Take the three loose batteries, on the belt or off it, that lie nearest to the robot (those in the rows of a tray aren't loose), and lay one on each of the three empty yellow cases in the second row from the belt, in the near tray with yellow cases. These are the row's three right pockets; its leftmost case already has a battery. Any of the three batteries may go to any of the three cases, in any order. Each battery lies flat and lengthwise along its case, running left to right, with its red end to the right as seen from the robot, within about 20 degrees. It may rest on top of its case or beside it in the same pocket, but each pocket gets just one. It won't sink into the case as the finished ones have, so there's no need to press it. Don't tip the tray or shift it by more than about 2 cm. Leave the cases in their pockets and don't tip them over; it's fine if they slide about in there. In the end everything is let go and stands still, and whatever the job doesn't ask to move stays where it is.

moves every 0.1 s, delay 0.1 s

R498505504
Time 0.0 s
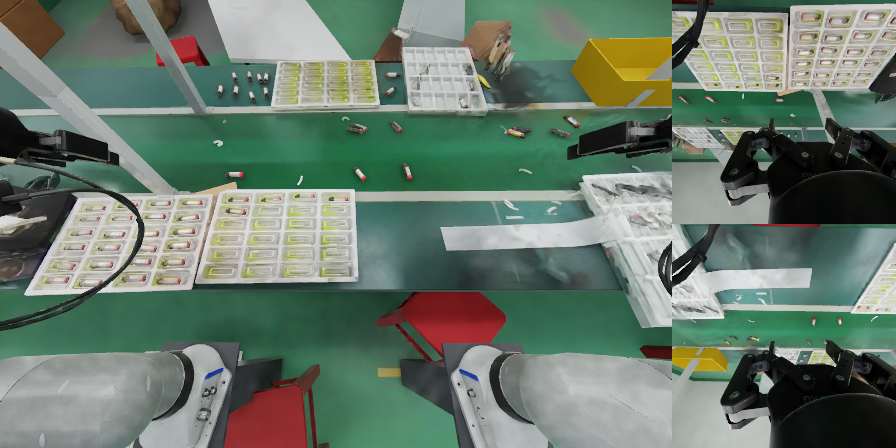C563 R604579325501588548400502500088e587538176 L393582326499589546400499499088e409536177

R495510509498500500500
R490518517497499500500
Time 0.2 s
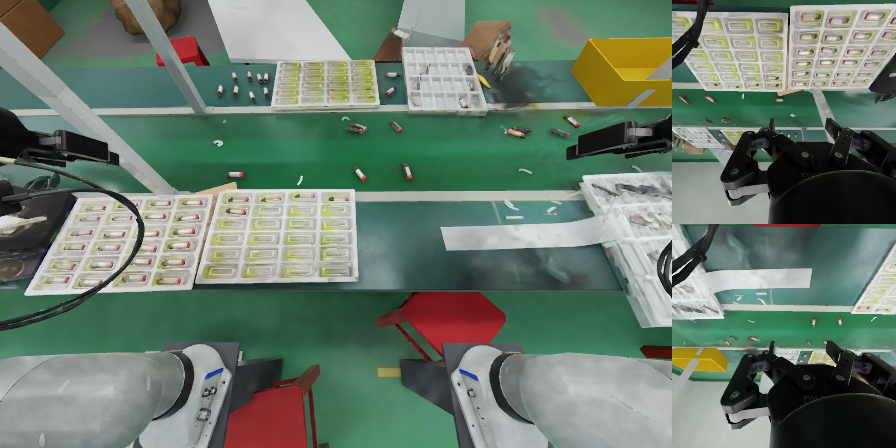C563 R604581326502588547400502500088e588536177 L393582326499589546400499499088e409536177

R487522523496499500500
R487523524496499501500
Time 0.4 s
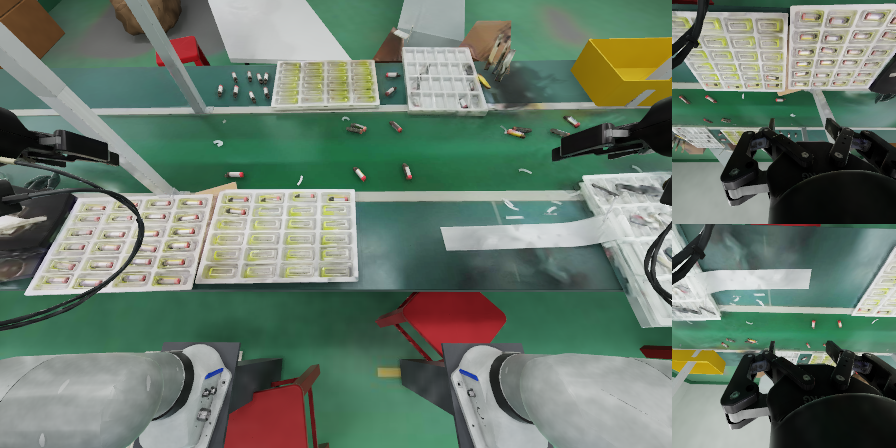C563 R600588332501590543400502499088e589530184 L393582326499589546400499499088e409536177

R487523523496499500500
R487522523496499500500
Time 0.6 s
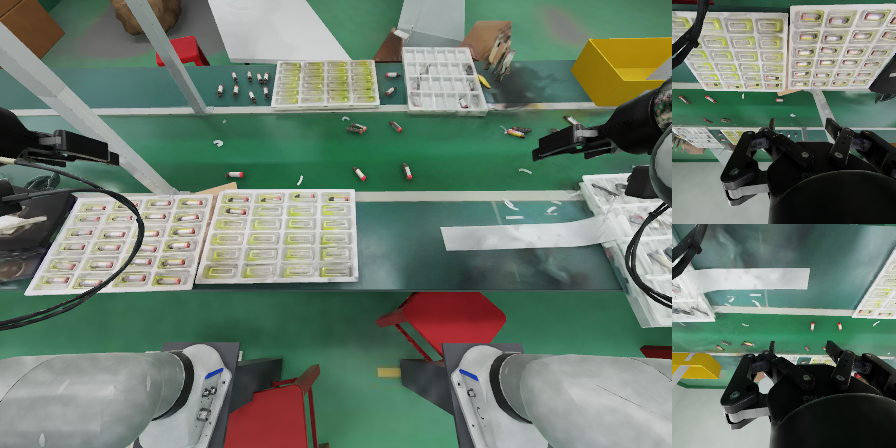C563 R599591335500591541400501498088e589526189 L393582326499589546400499499088e409536177

R487523523496499500500
R487523524496499501500
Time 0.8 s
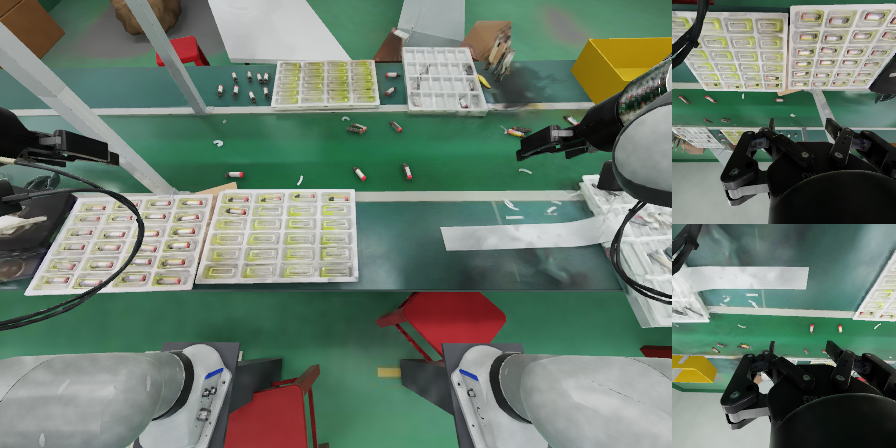C563 R596596339500592538400502497088e590521196 L393582326499589546400499499088e409536177

R487522524497499501500
R487522523497499500500
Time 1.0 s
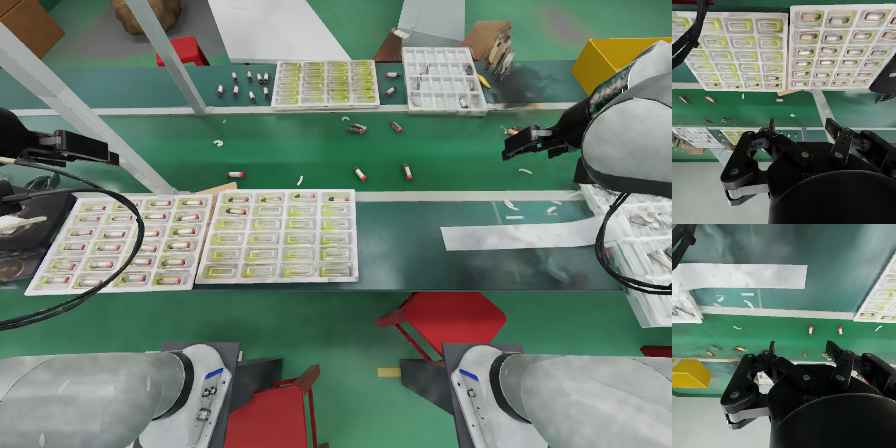C563 R593601344500593536400501496088e590517204 L393582326499589546400499499088e409536177

R487523523496500500500
R487523523496500500494
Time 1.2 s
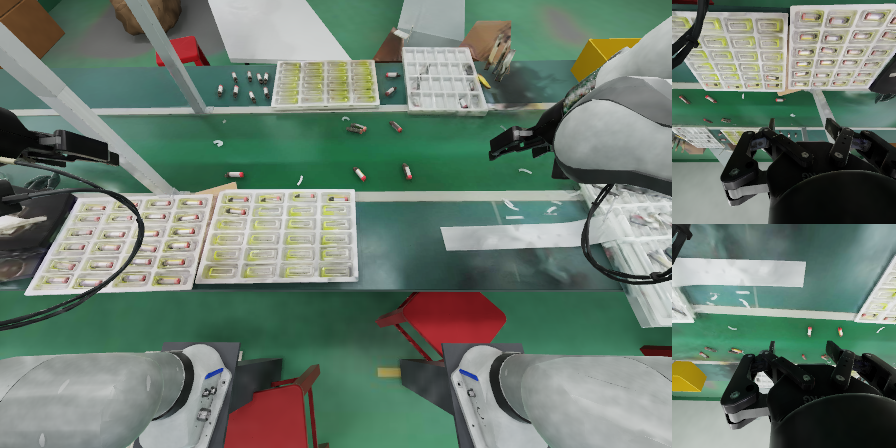C563 R591606348500594533400501496088e590513213 L393582326499589546400499499088e409536177

R486523524496499500494
R487523523496499500490
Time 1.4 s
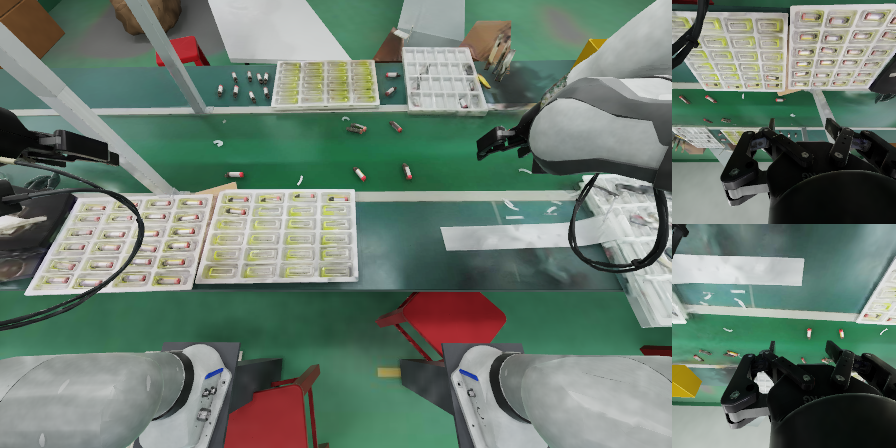C563 R588611353500595530400501495081e590511221 L393582326499589546400499499088e409536177

R487523523496499500500
R487523524496499500493
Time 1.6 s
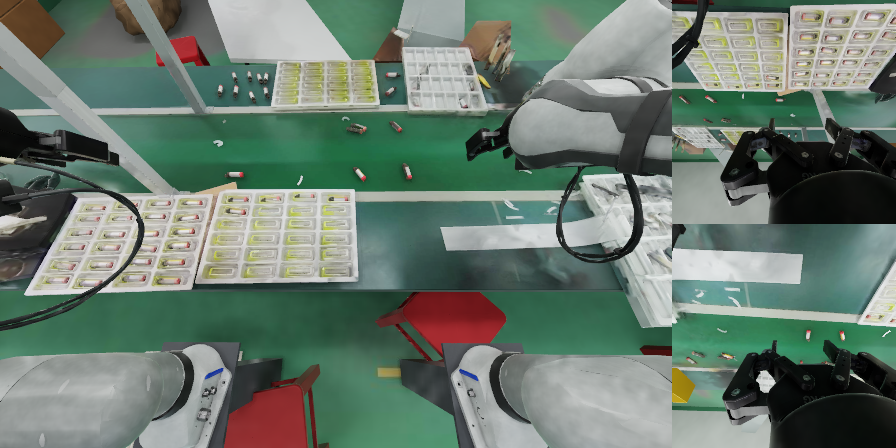C563 R585616357500596527400501494076e590510230 L393582326499589546400499499088e409536177

R487523523496499500500
R487523523496499500492
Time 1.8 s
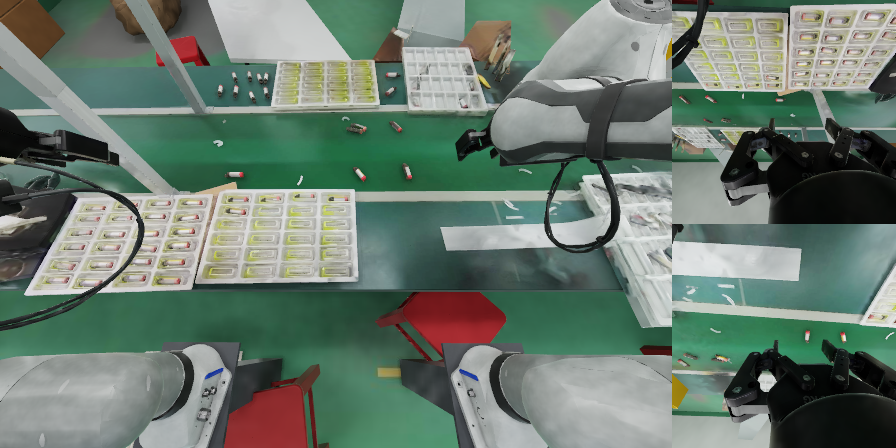C563 R582621362499597524400501493073e589510239 L393582326499589546400499499088e409536177

R488523523496499500495
R488524524496499500492
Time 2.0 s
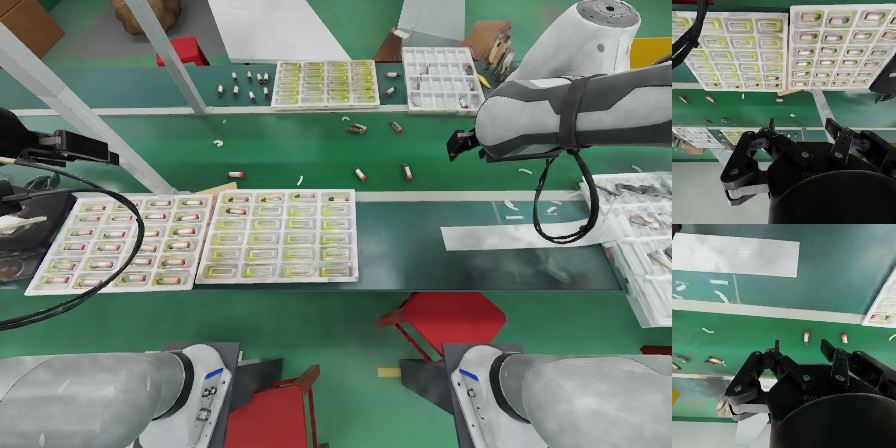C563 R580626366499598521400501492068e588510247 L393582326499589546400499499088e409536177

R488524524496499500500
R487524523496499500492
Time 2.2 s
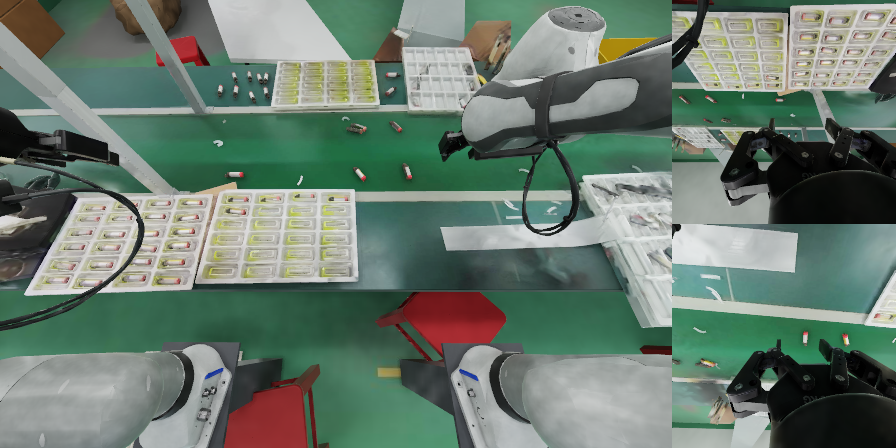C563 R577632371499598518400500491065e588512256 L393582326499589546400499499088e409536177

R487523523496500500495
R488523522496500499492
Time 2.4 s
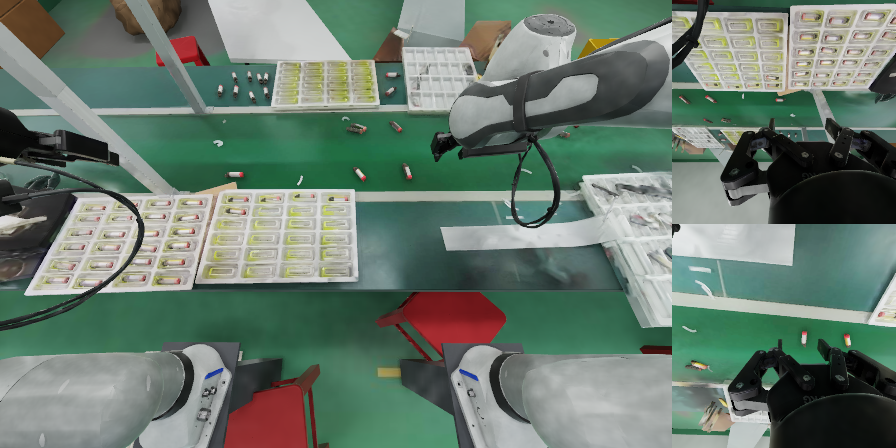C563 R575637375499599515400500491060e587514264 L393582326499589546400499499088e409536177

R488524522496499499500
R488525521496499500492
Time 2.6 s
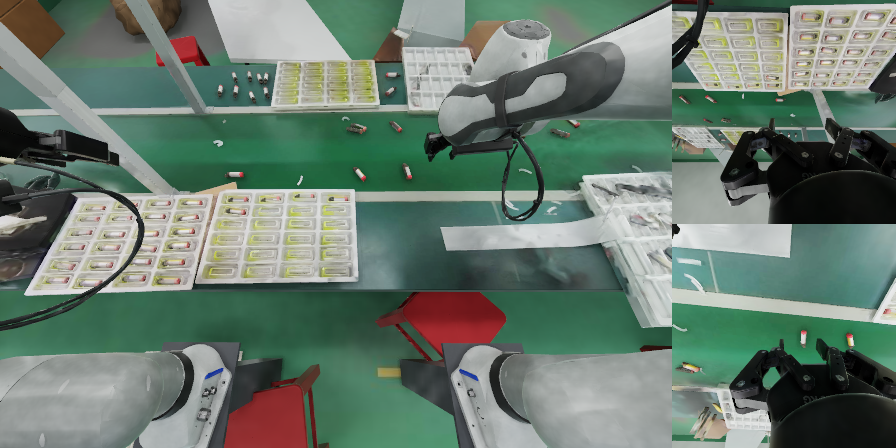C563 R572642380499599512400501490056e586517271 L393582326499589546400499499088e409536177

R489525522496499500500
R489525521496499500492
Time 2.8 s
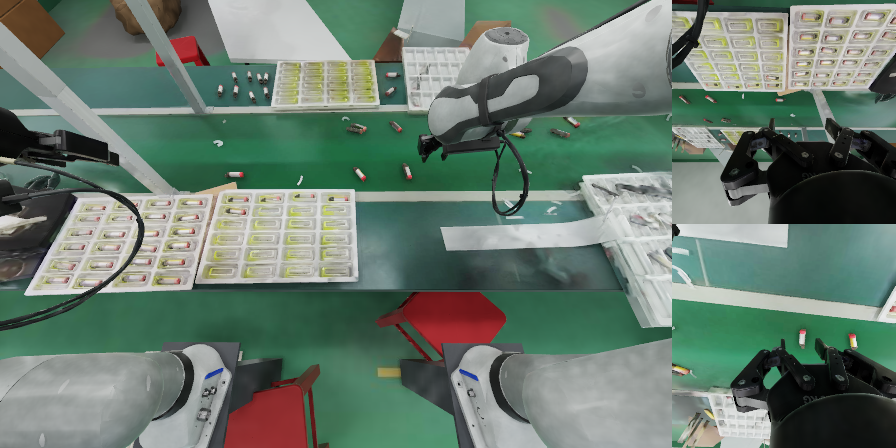C563 R570647384499600509401500490051e585521278 L393582326499589546400499499088e409536177

R488526521495499499500
R489526519495499499500
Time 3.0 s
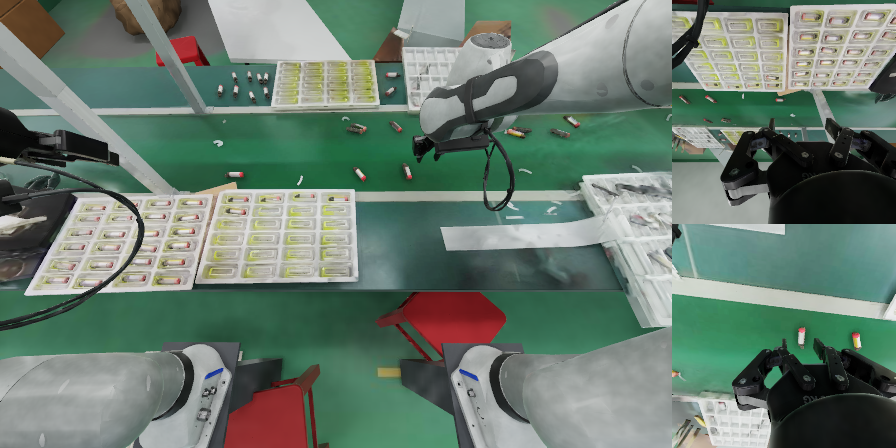C563 R567653388499600506401500489047e584525285 L393582326499589546400499499088e409536177

R491524518496499499500
R495516512
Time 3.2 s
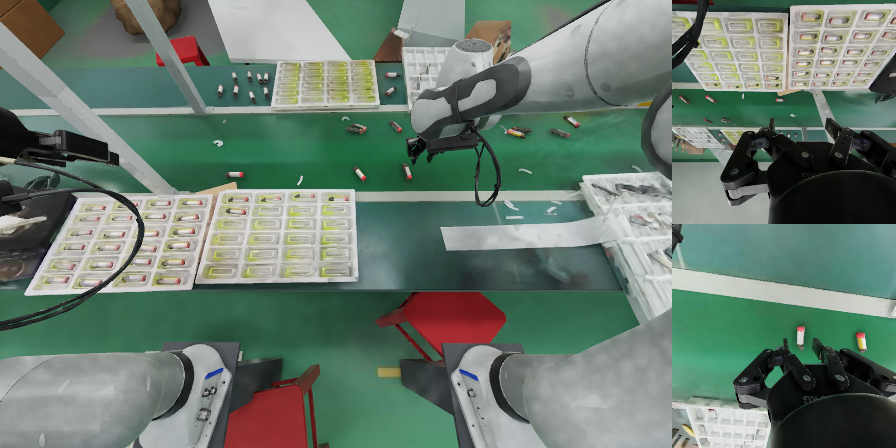C563 R565659392500600503401500488047e583530291 L393582326499589546400499499088e409536177

R496513508498500500500
R497511506
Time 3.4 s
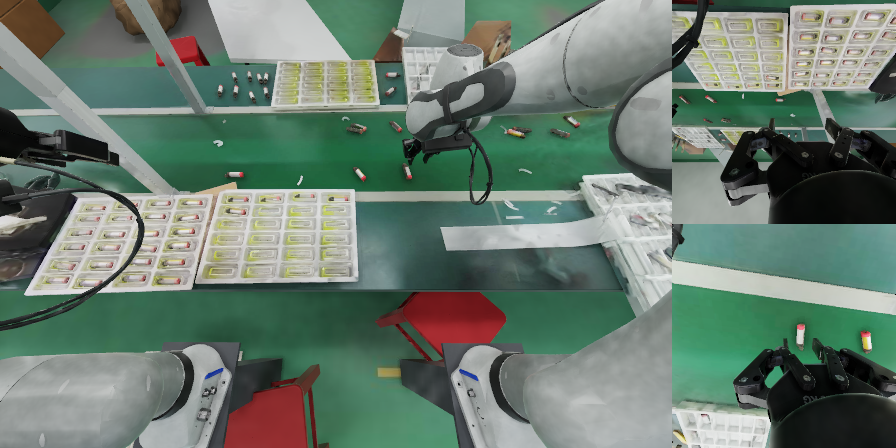C563 R565661393500600502401500488047e583532293 L393582326499589546400499499088e409536177

R496513507498500500500
R496512506
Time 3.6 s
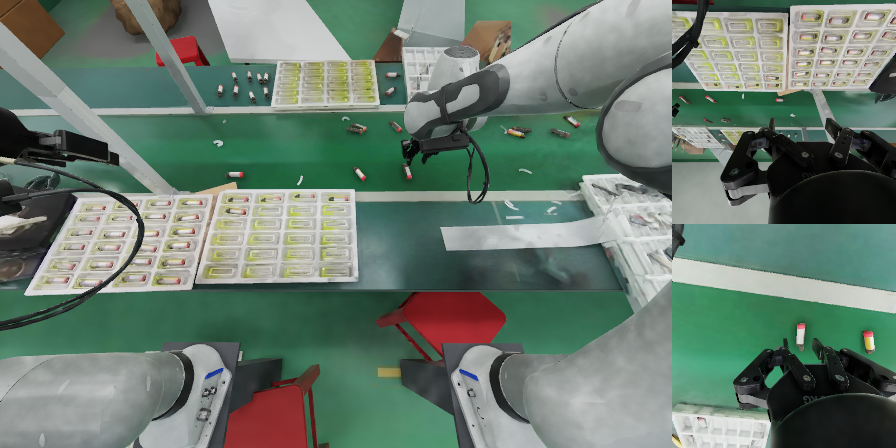C563 R564664394500600501401500488047e582534295 L393582326499589546400499499088e409536177

R497508504
R498505503
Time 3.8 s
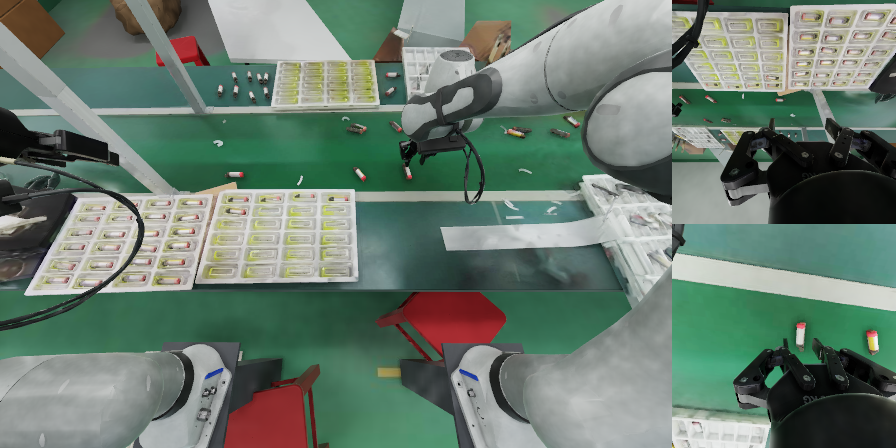C563 R563666395500600500401500488047e582536297 L393582326499589546400499499088e409536177

R499505502
R499507502
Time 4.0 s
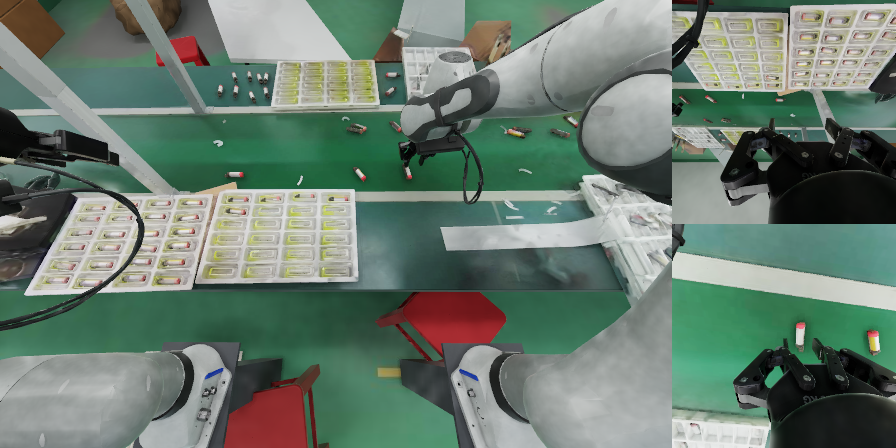C563 R563666395500600500401500488047e582536297 L393582326499589546400499499088e409536177

R499508502
R499508503
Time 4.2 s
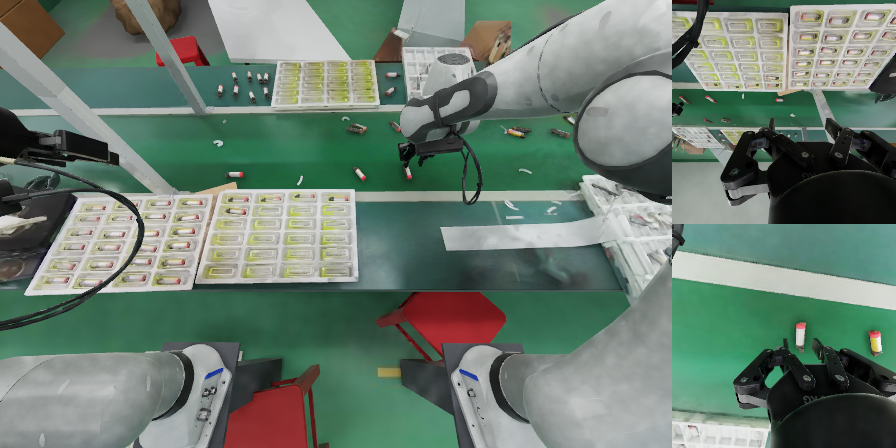C563 R563668395500600500401500488047e582537298 L393582326499589546400499499088e409536177

R500504502
R500502501
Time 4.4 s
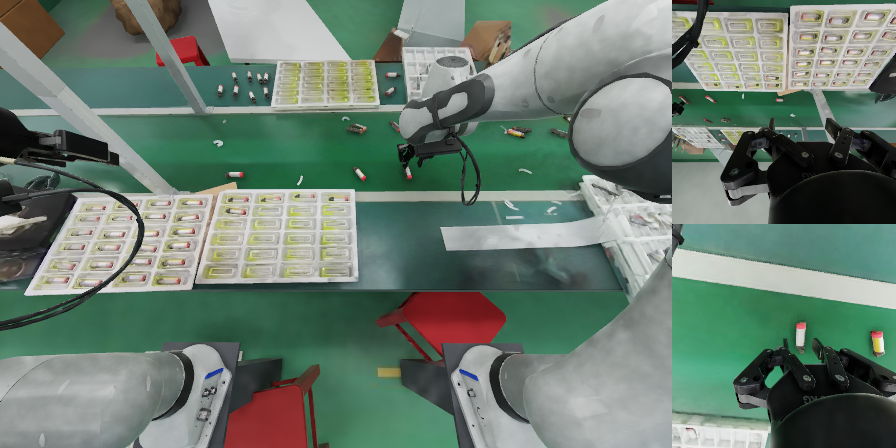C563 R563669395500600500401500488047e582537299 L393582326499589546400499499088e409536177

hold
hold
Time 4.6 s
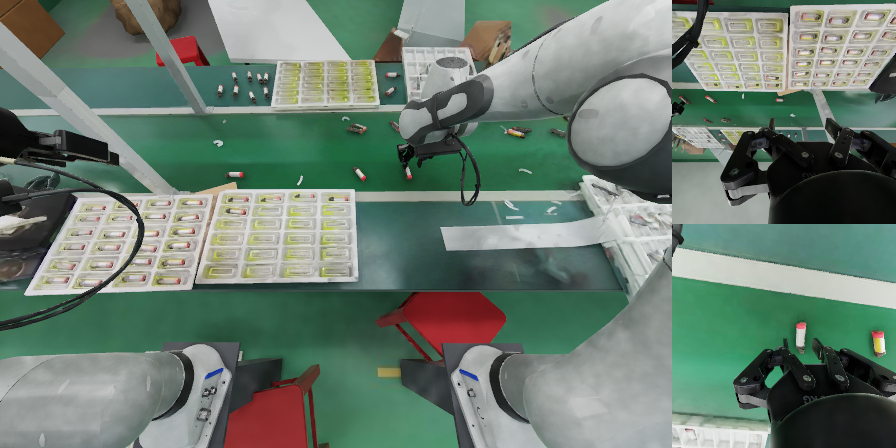C563 R563669396500600500401500488047e582538299 L393582326499589546400499499088e409536177

R498505501500500499495
R495510500499500499495
R494515501500500500491
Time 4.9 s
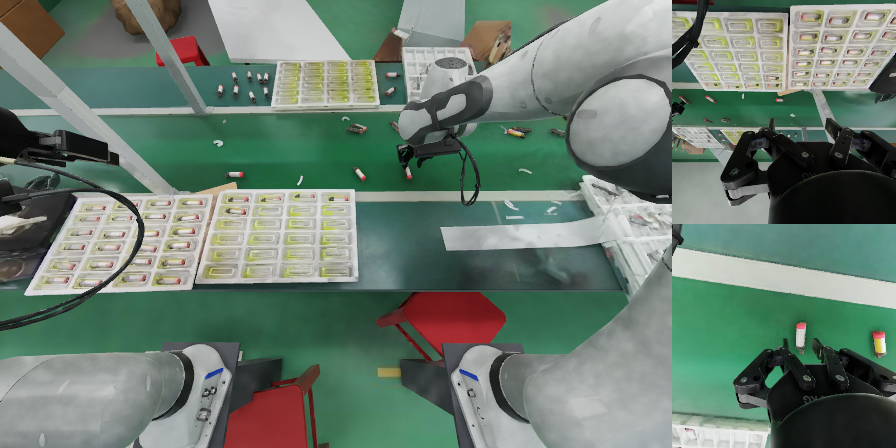C563 R562671395500600500401500488042e581539299 L393582326499589546400499499088e409536177

R497516502500500500495
R501513501500500500495
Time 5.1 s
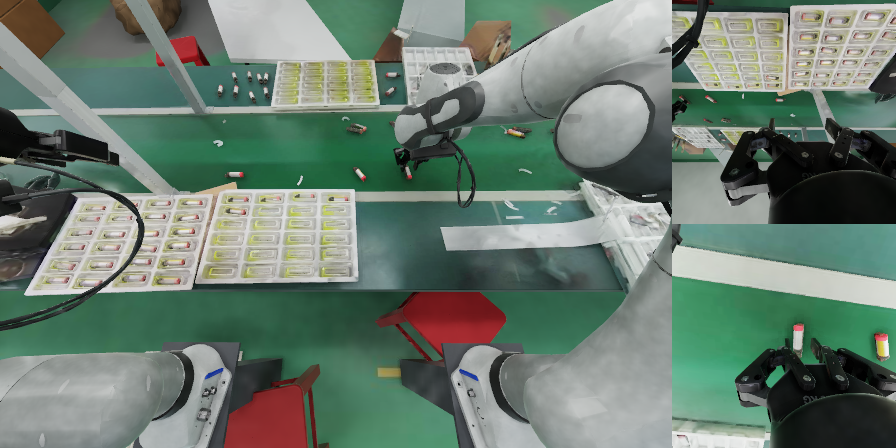C563 R561674395500600500401500488037e581540301 L393582326499589546400499499088e409536177

R500511501
R500506501
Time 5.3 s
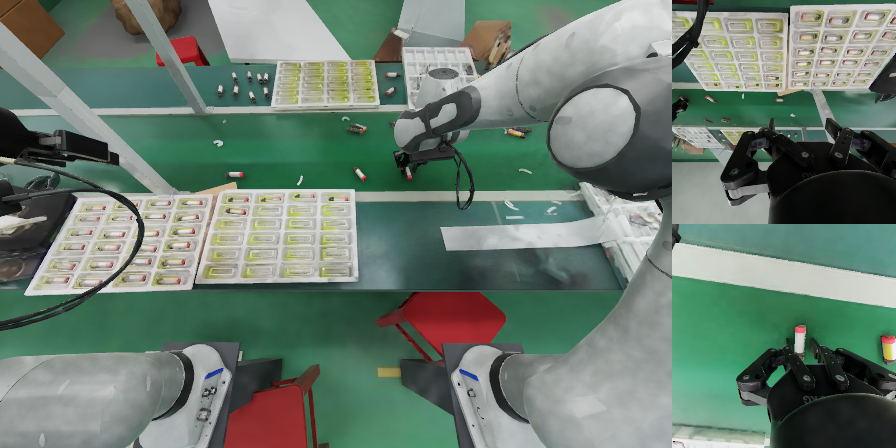C563 R561677395500600499401500488036e580542302 L393582326499589546400499499088e409536177

R500504501
R500502501500500500464
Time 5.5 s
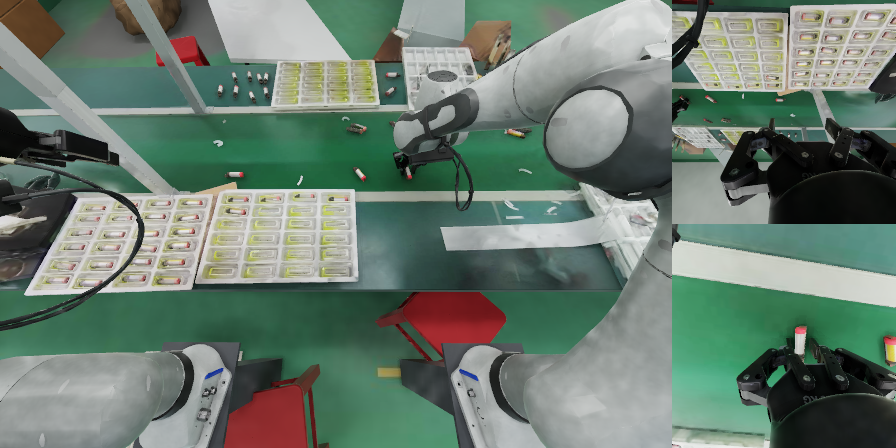C563 R561677395500600499401500488036e580542302 L393582326499589546400499499088e409536177

R500501501500500500464
R500501500500500500466
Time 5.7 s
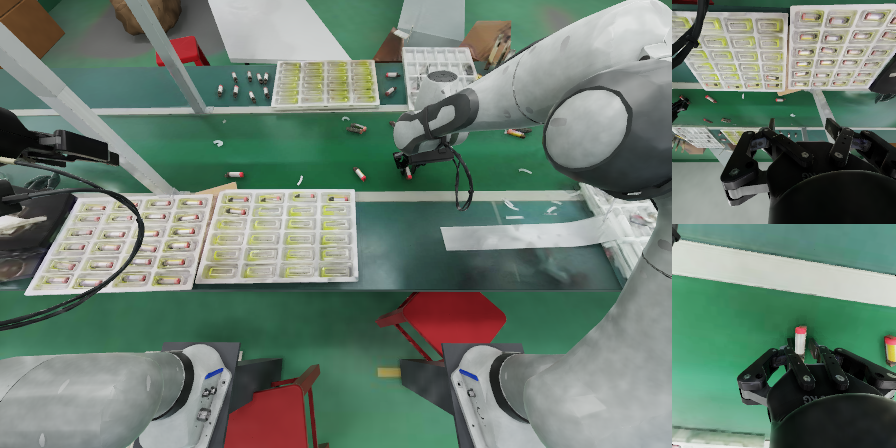C563 R561677395500600499401500488024e580542302 L393582326499589546400499499088e409536177

R500501500500500500476
R500495500500500500486
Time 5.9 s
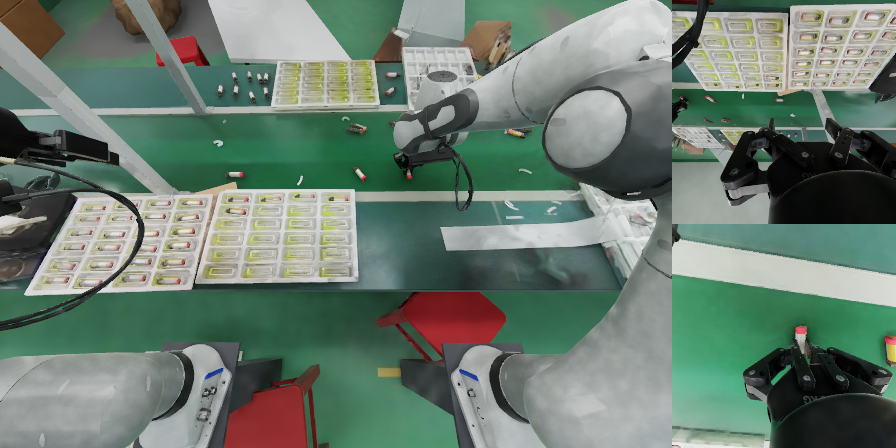C563 R561677396500600499401500488014e580542302 L393582326499589546400499499088e409536177

R500488500500500500486
R498475498500494500486
